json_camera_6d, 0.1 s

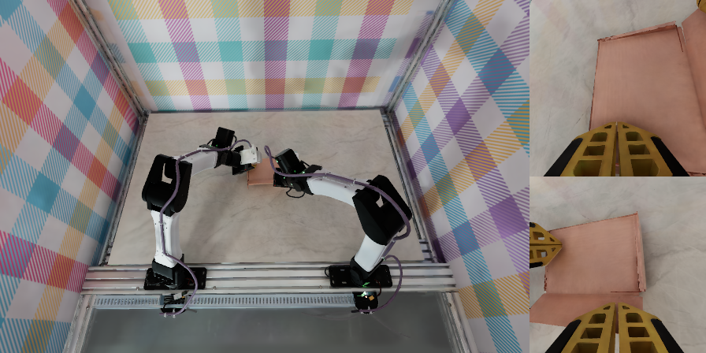R 61 3 1021, -25 -3 97, 96 9 25, 0. L -44 -50 1081, 68 14 72, 8 96 -26, 0. Camera 963, -1 -50 -86
{"right": {"position": [0.061, 0.003, 1.021], "rotation": [0.095, -0.995, -0.011, 0.963, 0.089, 0.254], "gripper": 0.000}, "left": {"position": [-0.044, -0.050, 1.081], "rotation": [0.724, -0.241, -0.646, 0.084, 0.961, -0.264], "gripper": 0.000}}

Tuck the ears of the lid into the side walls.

{"right": {"position": [0.058, 0.018, 1.019], "rotation": [0.102, -0.994, 0.026, 0.951, 0.105, 0.292], "gripper": 0.000}, "left": {"position": [-0.044, -0.050, 1.080], "rotation": [0.722, -0.240, -0.649, 0.083, 0.961, -0.263], "gripper": 0.000}}
